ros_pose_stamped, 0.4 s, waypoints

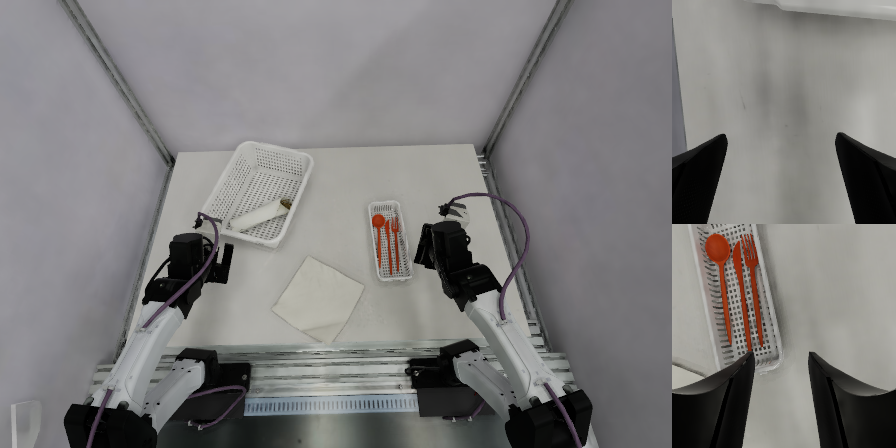R 273 -260 173, 77 -5 -64, -16 -98 -12, 42. L 266 324 142, 72 15 -68, -8 -95 -29, 85. Camera -120 -27 983, 51 0 -86, -2 -100 -2
right_pose: {position: {x: 0.2727, y: -0.2605, z: 0.1734}, orientation: {x: -0.899, y: 0.099, z: -0.426, w: 0.021}}
right_gripper: {position: 0.0419}
left_pose: {position: {x: 0.2656, y: 0.3238, z: 0.1422}, orientation: {x: -0.910, y: 0.093, z: -0.384, w: 0.123}}
left_gripper: {position: 0.0848}

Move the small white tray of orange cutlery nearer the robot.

right_pose: {position: {x: 0.3349, y: -0.1843, z: 0.1234}, orientation: {x: -0.973, y: 0.010, z: -0.227, w: -0.050}}
right_gripper: {position: 0.0321}
